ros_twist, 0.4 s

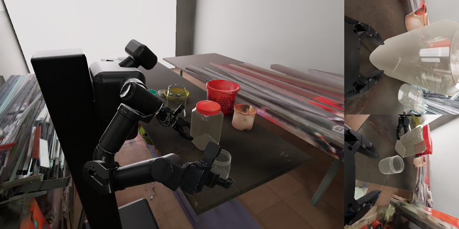R 265 -436 139, 75 31 -58, 38 -92 -1, 103. L 401 -39 33, 61 -61 -50, -71 -70 -1, 91. Camera -174 -873 762, 38 78 -50, 90 -43 1

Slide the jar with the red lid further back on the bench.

right_twist: {linear: {x: 0.000, y: 0.000, z: 0.000}, angular: {x: 0.00, y: 0.00, z: 0.00}}
right_gripper: {position: 0.103}
left_twist: {linear: {x: 0.009, y: -0.008, z: 0.000}, angular: {x: -0.01, y: -0.01, z: -0.03}}
left_gripper: {position: 0.090}
